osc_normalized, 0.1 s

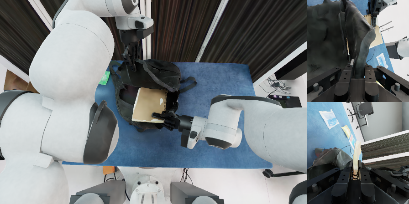R 391 -26 142, 29 93 -22, 36 11 93, 10. L 579 74 241, -53 -9 -85, -81 36 47, 11. Camera 189 -3 834, 36 -1 -93, 3 -100 2

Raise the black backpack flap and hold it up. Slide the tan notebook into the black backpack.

[0.034, 0.030, -0.010, -0.005, 0.003, -0.004, 1.00, 0.000, 0.000, 0.000, 0.000, 0.000, 0.000, 0.99]
